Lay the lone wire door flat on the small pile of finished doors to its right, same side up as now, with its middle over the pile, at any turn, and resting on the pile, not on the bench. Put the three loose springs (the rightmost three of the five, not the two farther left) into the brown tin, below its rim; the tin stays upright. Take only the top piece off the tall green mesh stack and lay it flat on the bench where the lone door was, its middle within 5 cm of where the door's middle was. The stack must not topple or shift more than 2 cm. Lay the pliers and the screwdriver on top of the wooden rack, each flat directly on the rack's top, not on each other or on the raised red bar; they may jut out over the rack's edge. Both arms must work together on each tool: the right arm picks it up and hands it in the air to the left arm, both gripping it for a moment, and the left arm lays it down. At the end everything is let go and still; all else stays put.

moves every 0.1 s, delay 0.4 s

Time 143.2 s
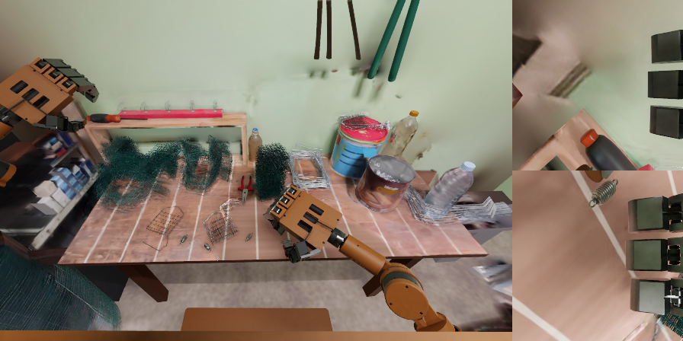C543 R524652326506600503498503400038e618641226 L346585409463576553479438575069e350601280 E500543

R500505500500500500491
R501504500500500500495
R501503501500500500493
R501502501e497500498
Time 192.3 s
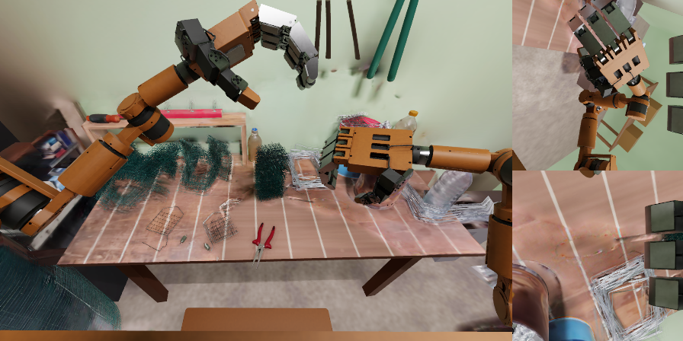C543 R566613342528596502528494404061e632623272 L506539337537569438572522566091e388589305 E500543

R434536479500484507500e466507500
R443529478500487506500e472505499
R457520481499491504500e478503499
R476512489499495503500e487502499
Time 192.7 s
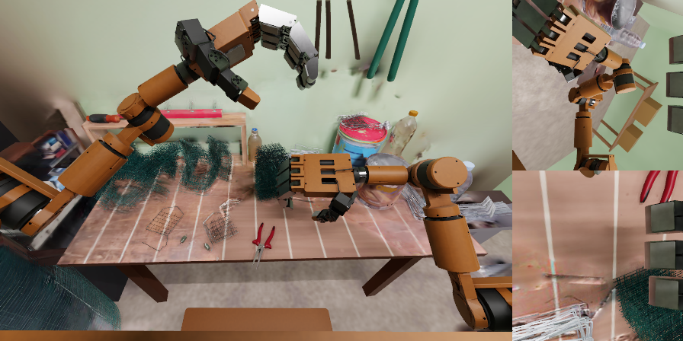C543 R536633339518598509556497417061e617628274 L506539337537569438572522566091e388589305 E500543

R491504496e495501500
R498500499
hold
hold
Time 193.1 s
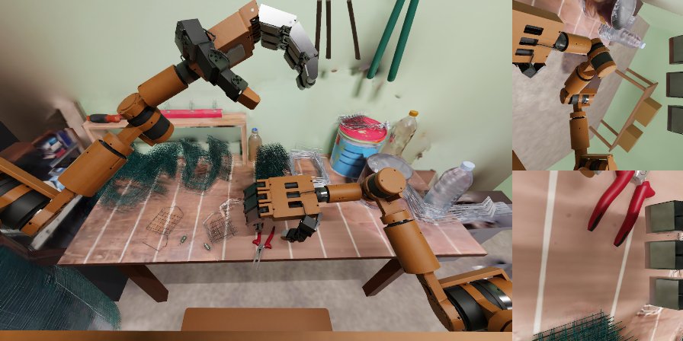C543 R515645330509599511570501428061e606630273 L506539337537569438572522566091e388589305 E500543

hold
R500503505500500500509
R499506510500500500509
R498507511
R498507511
R499507512
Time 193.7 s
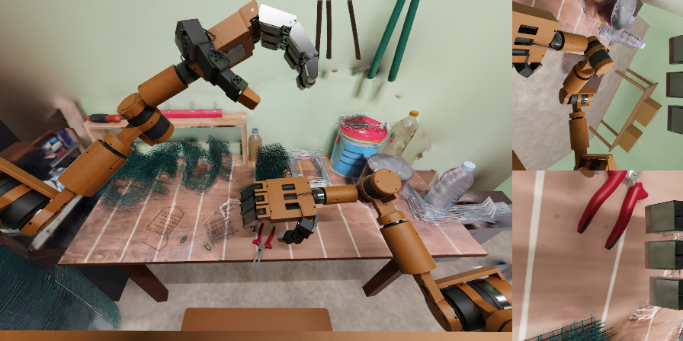C543 R514646330508599511570502429065e605630274 L506539337537569438572522566091e388589305 E500543

R499504507
R499506503
R499511504
R499513504
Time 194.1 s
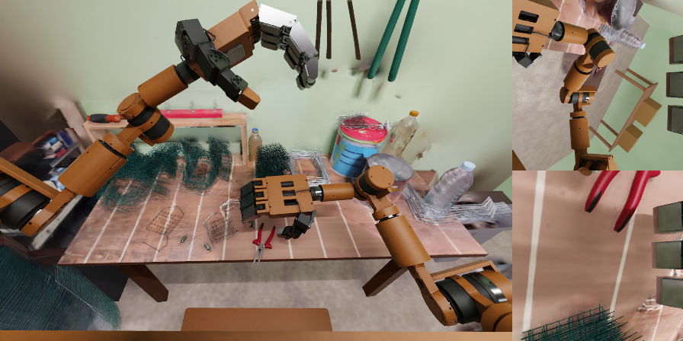C543 R513648335508599511570502428069e603629276 L506539337537569438572522566091e388589305 E500543

R499508502
R500505501500500500486
R500506500500500500486
R500505500500500500490
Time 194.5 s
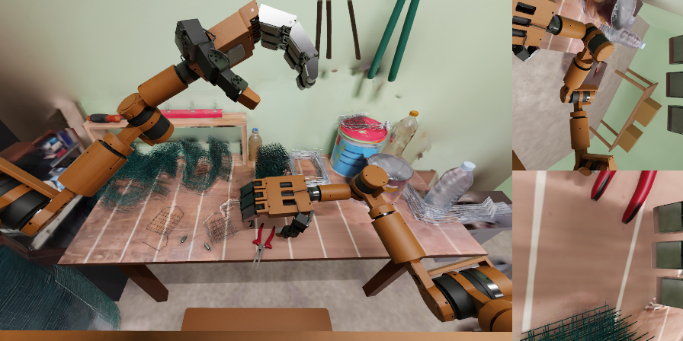C543 R513652338508599511570502428069e602628278 L506539337537569438572522566091e388589305 E500543

R500505500500500500487
R500504500500500500475
R500503501501500499474
R500503501
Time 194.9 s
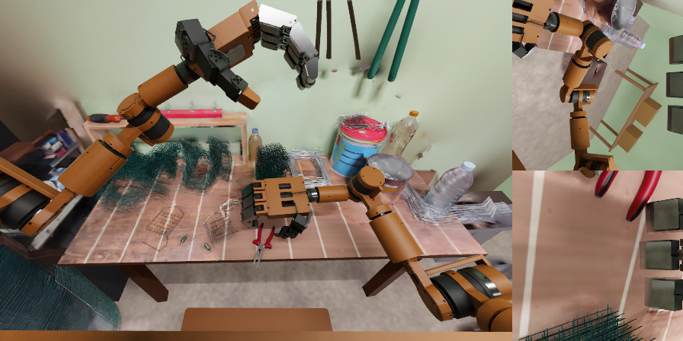C543 R512654338507599511570503428048e602627278 L506539337537569438572522566091e388589305 E500543

R500502500
R500502500
R500502501
R500496501
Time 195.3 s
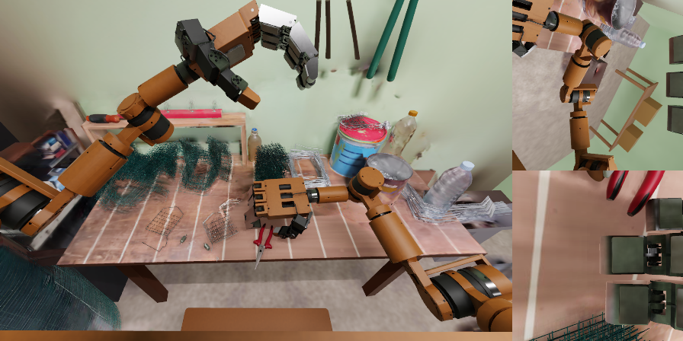C543 R512655338508599510570502428017e602627278 L506539337537569438572522566091e388589305 E500543

R501490501
R501487500
R500486500
R500486500
R500486500
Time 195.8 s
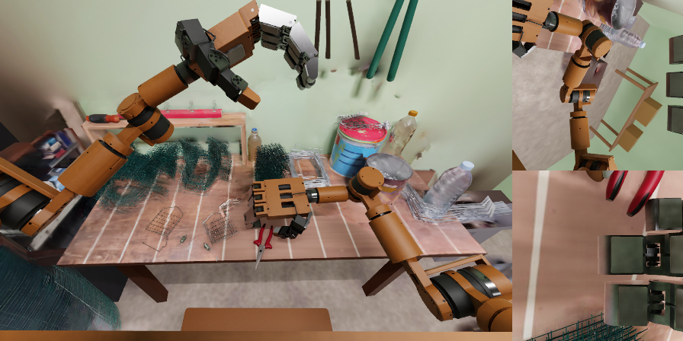C543 R512655338508599511570502429016e602627278 L506539337537569438572522566091e388589305 E500543

R500489501
R500495501
hold
hold
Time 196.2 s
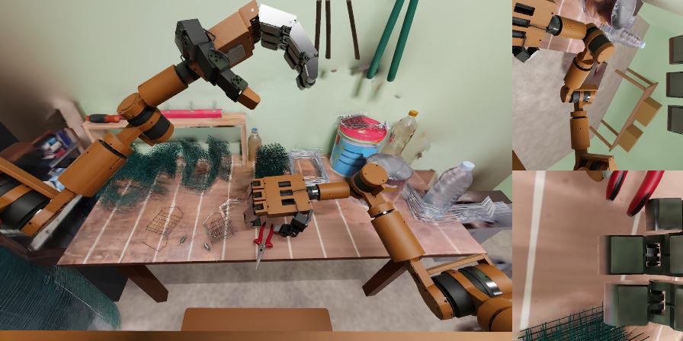C543 R512650337509599511571501429016e602627279 L506539337537569438572522566091e388589305 E500543

hold
R501497501504499501500e501501499
R505488504514497504500e504503496
R509479507524494507500e507504493
R512474506528494507500e508505492
R512474505526495506500e508505491
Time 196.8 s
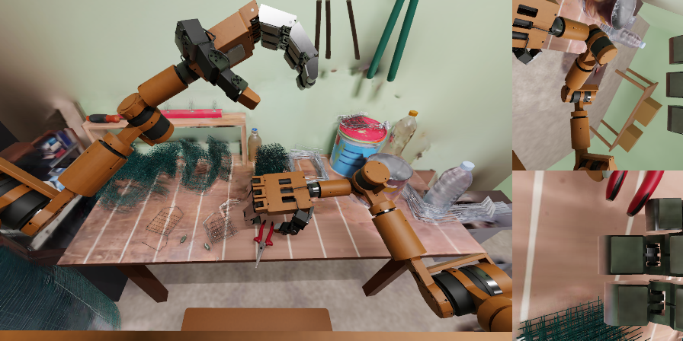C543 R512647338509599513571503429016e602627279 L506539337537569438572522566091e388589305 E500543

R508482503517496504500e505502495
R503493501506499501500e502501498
hold
hold
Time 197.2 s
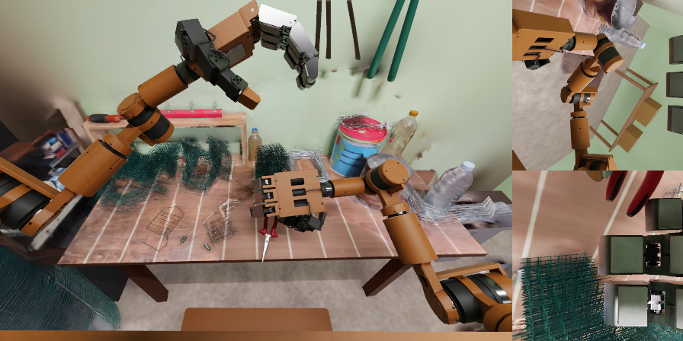C543 R516638341498588547573534441016e605628276 L506539337537569438572522566091e388589305 E500543

hold
hold
R501495502503499501500e500499501
R503480508511498503500e500497504
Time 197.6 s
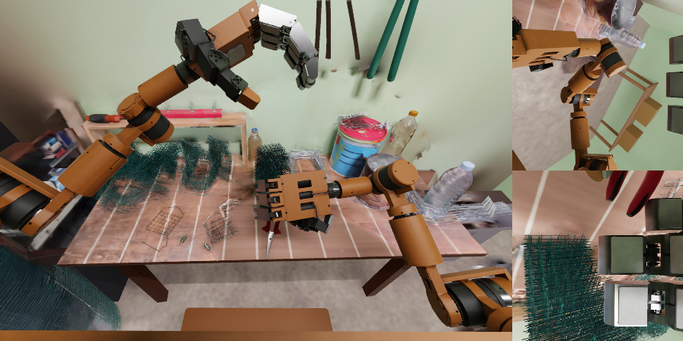C543 R518635341495583556574541447016e606629276 L506539337537569438572522566091e388589305 E500543

R505459514521496505500e500494509
R508441518530495507500e500490513
R512427517536495508500e500488515
R516417512541494509500e500486516
R519412505544493509500e500484518
R520414496544494508500e500484517
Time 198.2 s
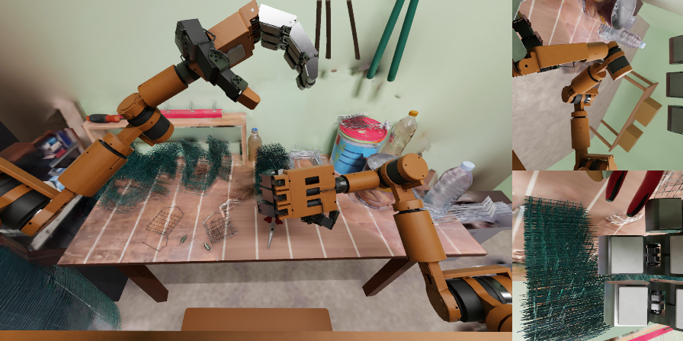C543 R519623346488567573573556461016e606627278 L506539337537569438572522566091e388589305 E500543

R521419488543494507500e500485516
R522430482539495506500e500485514
R519444479533496505500e501488511
R514460482525497504500e501491508
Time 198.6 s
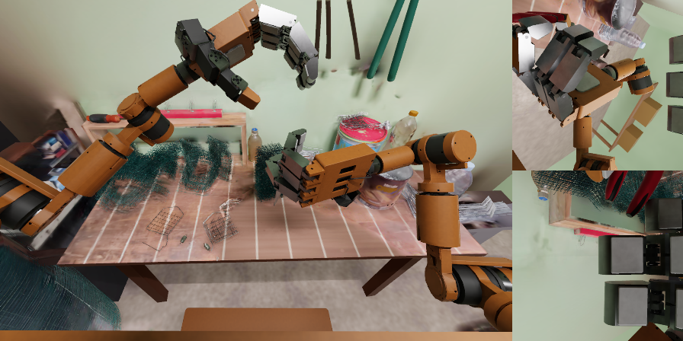C543 R526586350474508596565575511016e606621285 L506539337537569438572522566091e388589305 E500543

R509478489514498502500e500494505
R504493496505499500500e500497502
R501498499
hold
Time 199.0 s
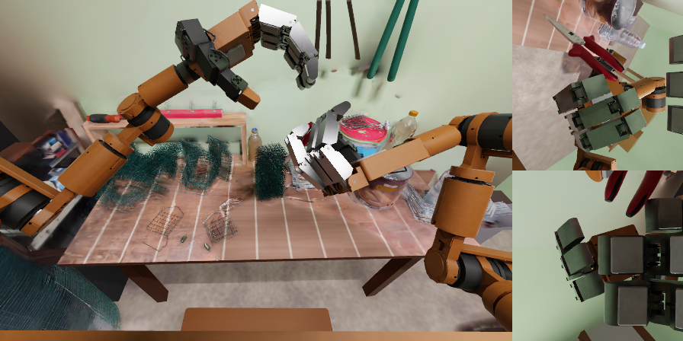C543 R535559343470454584556562554016e606616290 L506539337537569438572522566091e388589305 E500543

hold
hold
L510514512495497501500e505505499
L530547534484491504500e516516495
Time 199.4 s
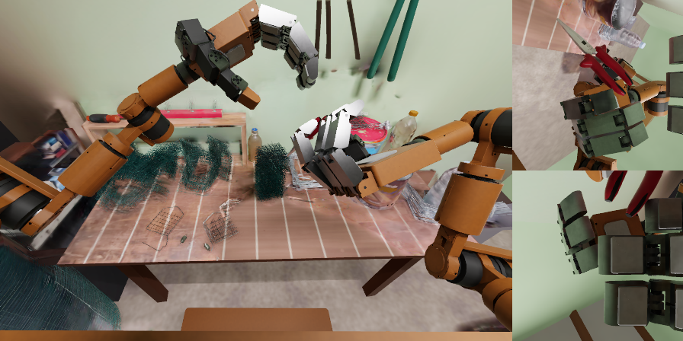C543 R536555340468447579555557560016e606614291 L506539337537569438572522566091e388589305 E500543

L543575546477486506500e524525491
L535566534482488506500e520521491
L515528512493495503500e509509496
L502504502
hold
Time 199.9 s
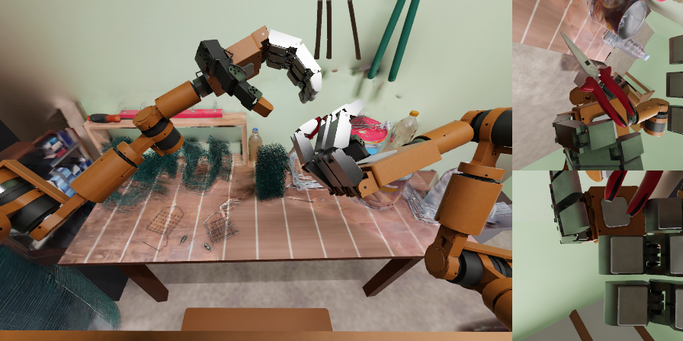C543 R536555340468447579555557561016e606614291 L514552347541560431565535568091e392592304 E500543

hold
hold
L502501496500500500490
L504503493500500500490
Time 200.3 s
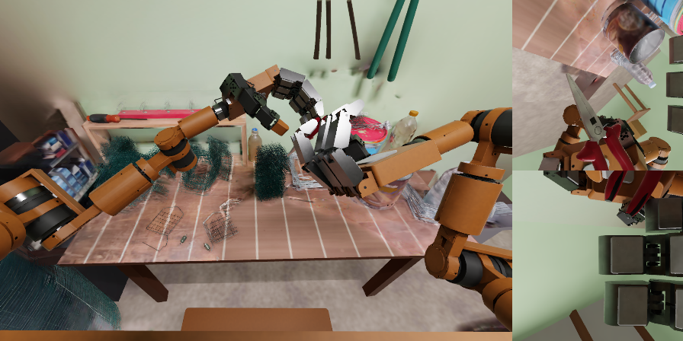C543 R536555340468447579555557561016e606614291 L521565353543554428558545568091e396597302 E500543

L504504493
L503503495
L503502496500500500496
L503503496
L503503495
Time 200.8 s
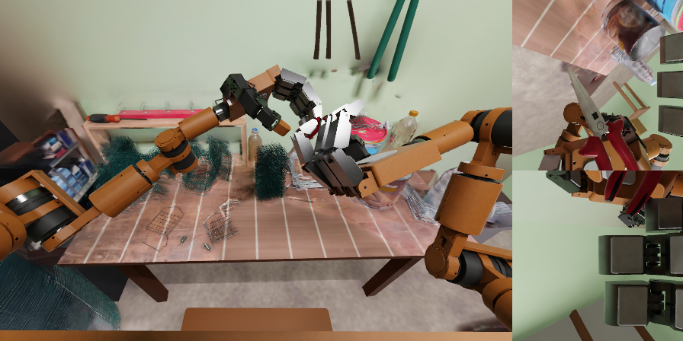C543 R536555340468447579555557561016e606614291 L521565351544554428558545568080e396598301 E500543

L503503495
L502503496
L502502497
L502502497
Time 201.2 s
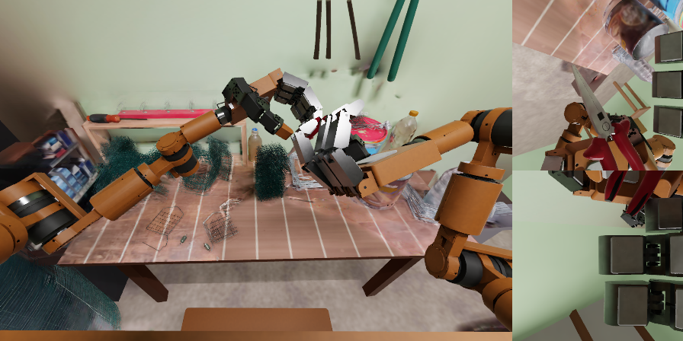C543 R536555340468447579555557561016e606614291 L523566349544554428558545568074e396599301 E500543

L501501498
L501501498
L501501498
L501502498
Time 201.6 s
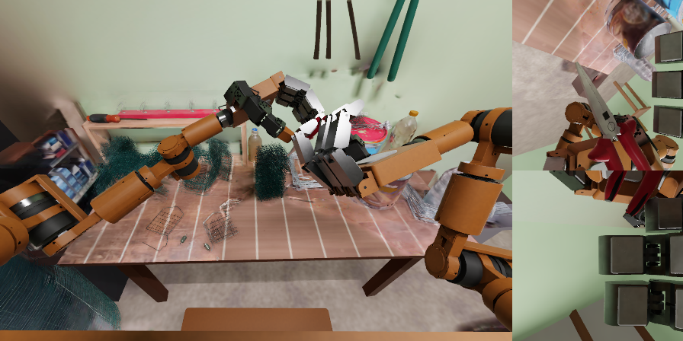C543 R536555340468447579555557561016e606614291 L524567347544553428558545568074e396600300 E500543

L501502498
L501501498
L501501498
L501501498
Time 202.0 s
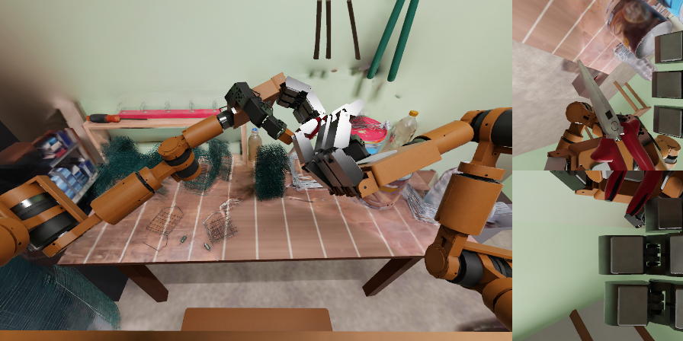C543 R536555340468447579555557561016e606614291 L524568347544554428558545568074e396601300 E500543

L501501498
L501501498
L501501498
L501501498
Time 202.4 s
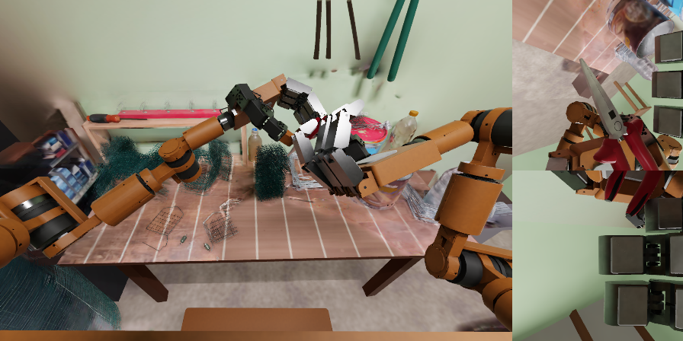C543 R536555340468447579555557561016e606614291 L525568346544554428558545568074e396601299 E500543

L501501499
L501501499
L501501499
hold
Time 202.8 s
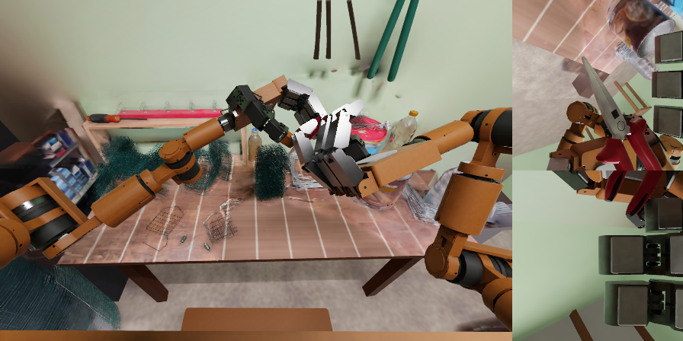C543 R536555340468447579555557561016e606614291 L525569345544554428558545568074e396601299 E500543

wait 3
L500501500500500500493
L499501500500500500493
L499502501
L499502501
L499502500
L498502501
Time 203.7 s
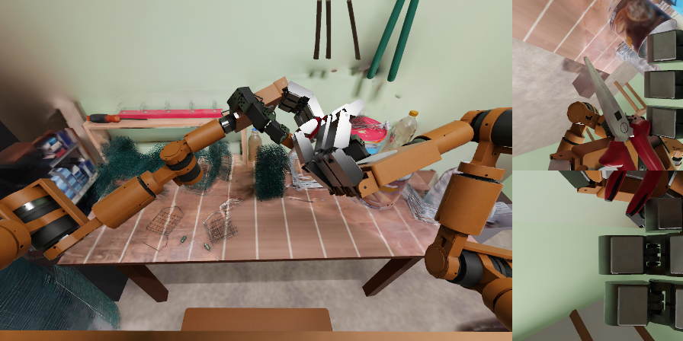C543 R536555340468447579555557561016e606614291 L526570344544554428558545568066e396602299 E500543

L498502501
L499502501
hold
L499500501500500500476
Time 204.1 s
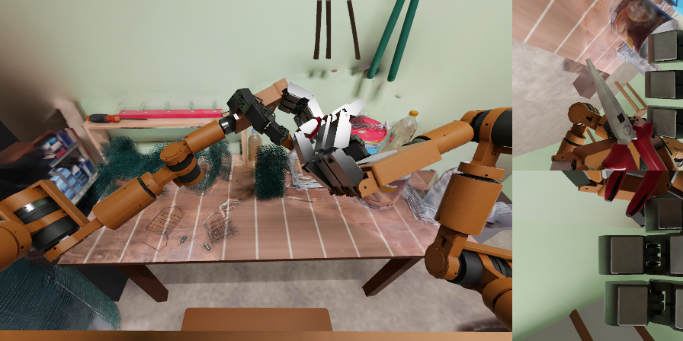C543 R536555340468447579555557561016e606614291 L525570344543554428558545568066e396603298 E500543

L499500500500500500476
hold
hold
hold
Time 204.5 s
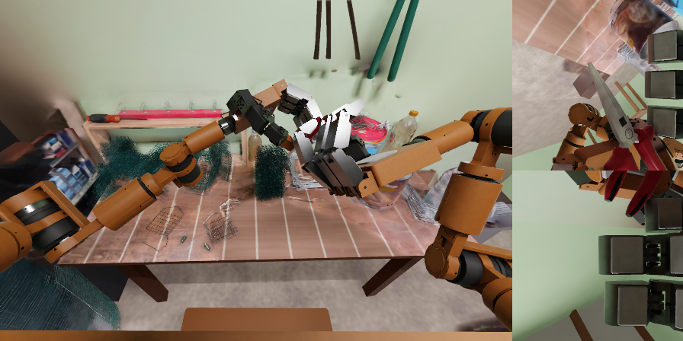C543 R536555340468447579555557561016e606614291 L525571345543554428558545568053e396603298 E500543

hold
hold
hold
hold
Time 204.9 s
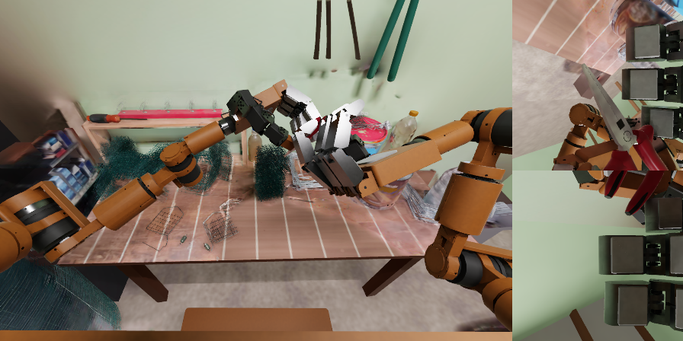C543 R536555340468447579555557561016e606614291 L525571344543554428558545568041e397603298 E500543

hold
hold
hold
hold
R500500500500500500533
R500500500500500500533
R500500500500500500507
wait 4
R500501499500500500510
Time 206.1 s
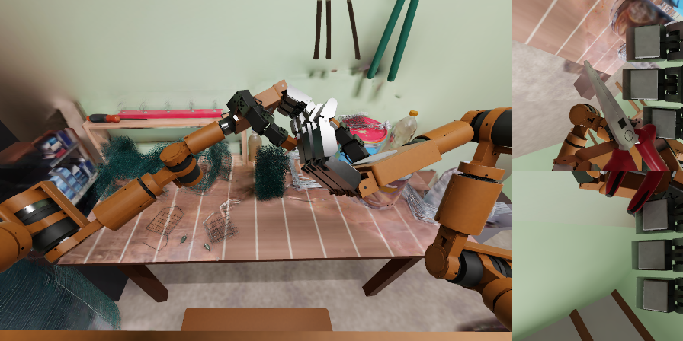C543 R536555340468447579555557561047e606614291 L525571344543554428558545568041e397603298 E500543

R501501498500500500510
R503502496500500500506
R504503494500500500506
R503504494
R503503495
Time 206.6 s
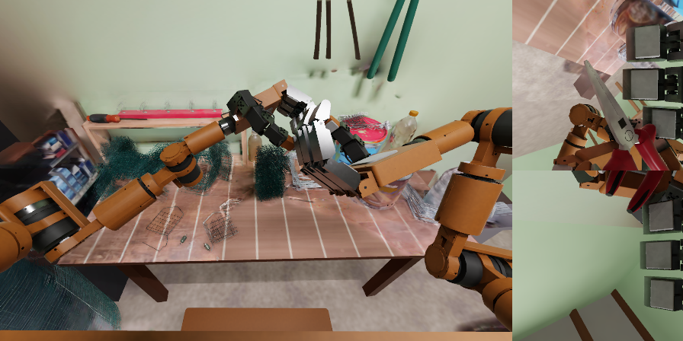C543 R536555340469447579555557561055e606614291 L525571344543554428558545568041e397603298 E500543

R502502496
R502502496500500500510
R502502496500500500510
R502502496
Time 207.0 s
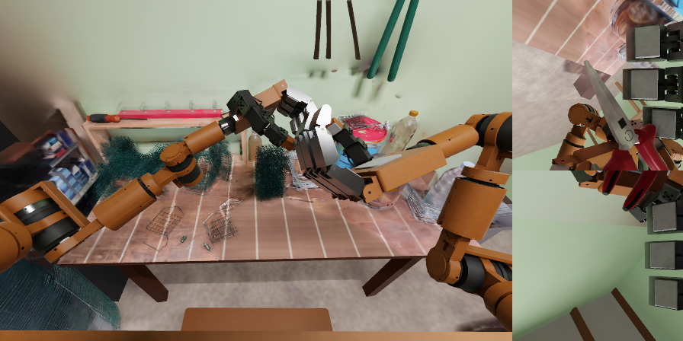C543 R538556338469446578555557561061e607616290 L525571344543554428558545568041e397603298 E500543

R502502496
R502501497
R502501497
R502501497
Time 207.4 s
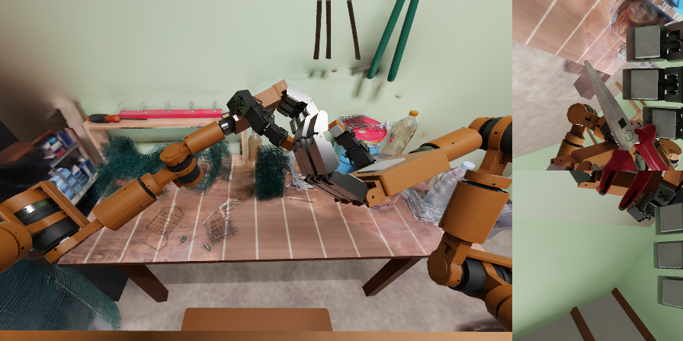C543 R539556336469446578555557561070e608617289 L525571344543554428558545568041e397603298 E500543

R501501498
R501501498
R501501498
R501501498
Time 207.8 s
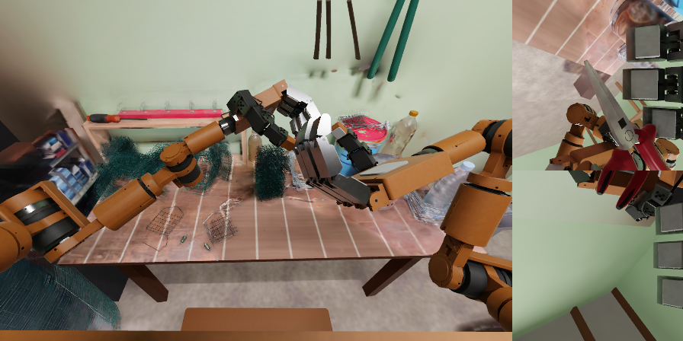C543 R540557335469446579555557561070e608618288 L525571344543554428558545568041e397603298 E500543

R501501498
R501501498
R501501498
R501501498
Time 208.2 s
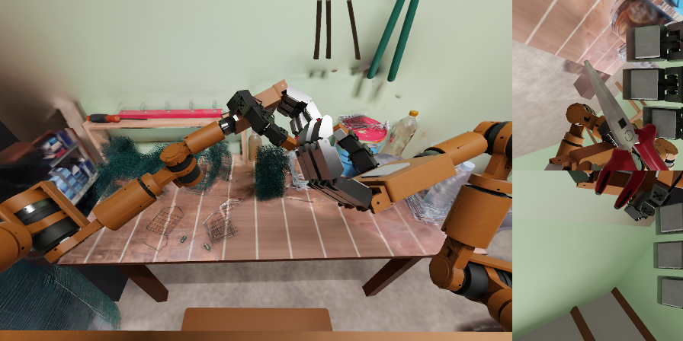C543 R540557334469446578555557561070e609618287 L525571344543554428558545568041e397603298 E500543

R501501498
R501501497
R501500498
hold
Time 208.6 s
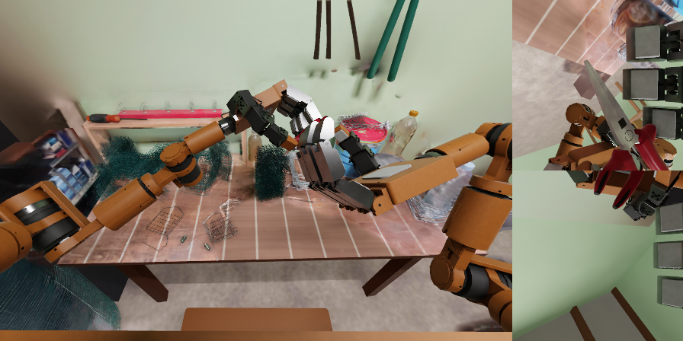C543 R541558334469446578555557561070e609619287 L525571344543554428558545568041e397603298 E500543

hold
hold
hold
R517502499e515501496
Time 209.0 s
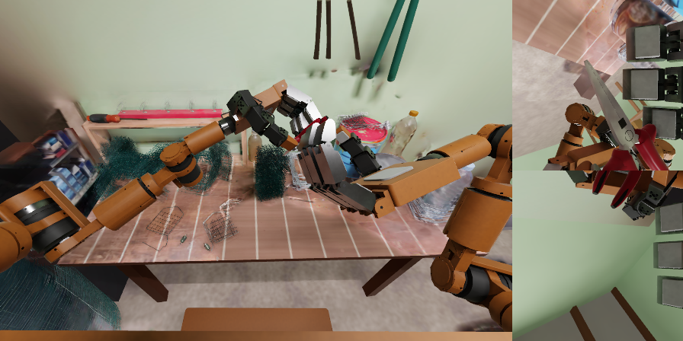C543 R541558333469446579555557561070e611619286 L525571344543554428558545568041e396603298 E500543

R552504494e548499488
R575501486e571495479
R562497485e558493480
R527498493e525496491
R505500498
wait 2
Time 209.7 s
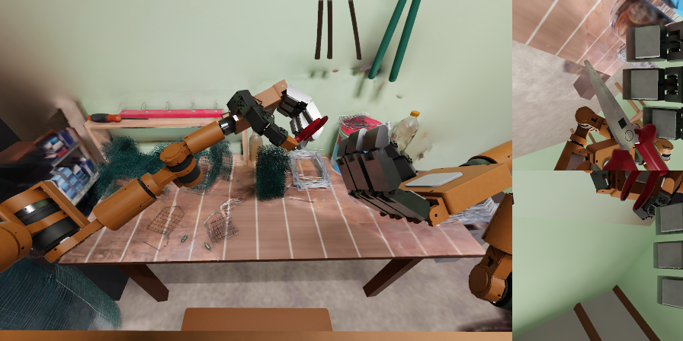C543 R563558329469446578555557561070e628618281 L525571344543554428558545568041e397603298 E500543

hold
L501502504501499500500e503501500
L504507513504495503500e505500500
L506513524507491506500e506499501
L506520535512486509500e508498501
L504523545514482511500e510498502
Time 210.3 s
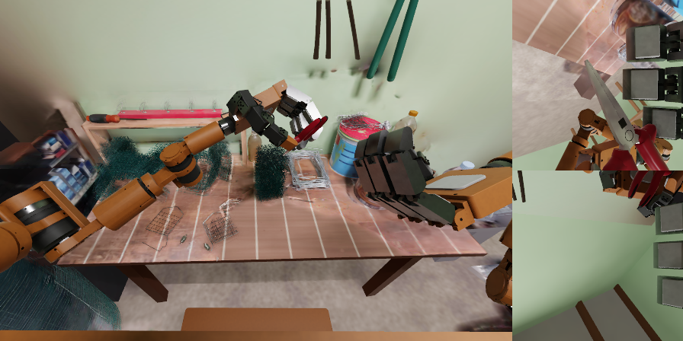C543 R567558328469446578555557561070e633617279 L525571344543554428558545568041e396603298 E500543

L500525554516480514500e513496502
L494525560518478517500e515495503
L487523562520476519500e516495502
L479519562520474521500e517495502
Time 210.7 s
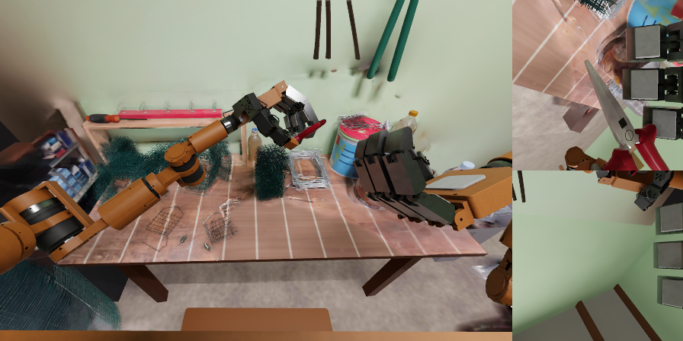C543 R567558328469446578555557561070e633617279 L527579358547569445540539583041e400603298 E500543

L470515561520473523500e517494502
L463507555518474522500e517494501
L457501548517475523500e517495501
L456495538516476522500e516495500
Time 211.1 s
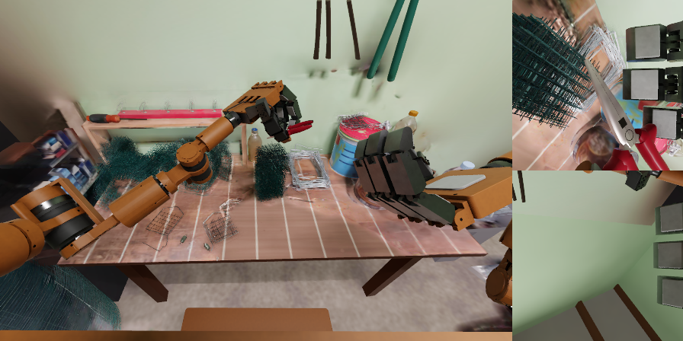C543 R567558328469446578555557561070e633617279 L522590384537592484499517599041e406601299 E500543

L455490529514477522500e515494500
L458486521512478520500e514494500
L464485513510482516500e512495500
L470486507509485513500e509497500
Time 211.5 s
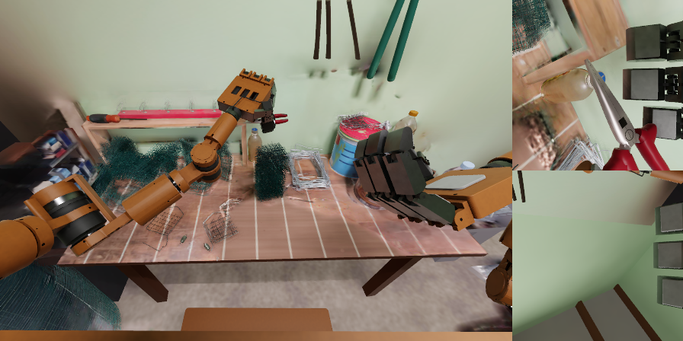C543 R567558328469446578555557561070e633617279 L507593405506599516465487593041e412600300 E500543

L477489504506489510500e507497500
L488492501503494506500e504498500
L496497500e502499500
hold
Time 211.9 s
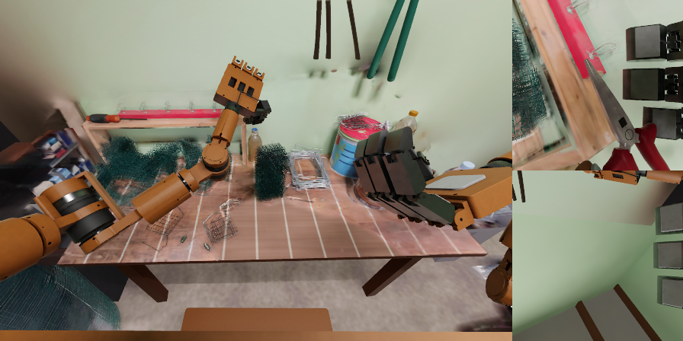C543 R567558328469446578555557561070e633617279 L487587415467589531445455570041e418597300 E500543

hold
hold
hold
L498505502
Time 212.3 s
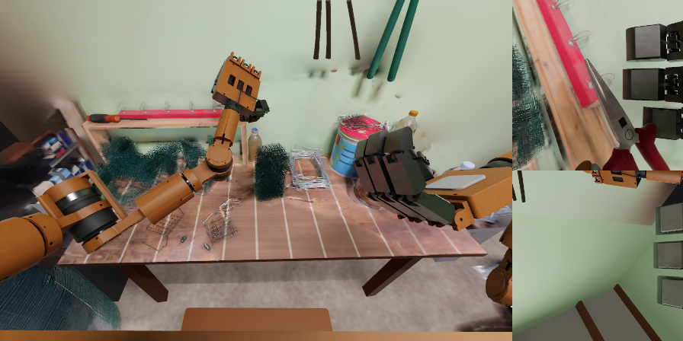C543 R567558328469446578555557561070e633617279 L482585416458585532443448564041e420597300 E500543

L495511504
L494512504
L494512503
L496508502
L496508502
L495511503
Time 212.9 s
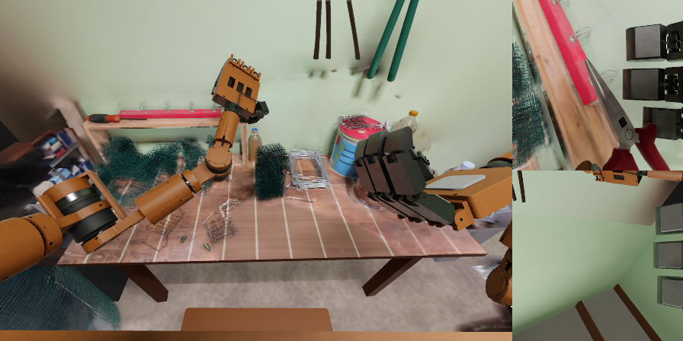C543 R567558328469446578555557561070e633617279 L482587417458585532443448564041e419597300 E500543

L495511504
L494512504
L496508502
L497506502
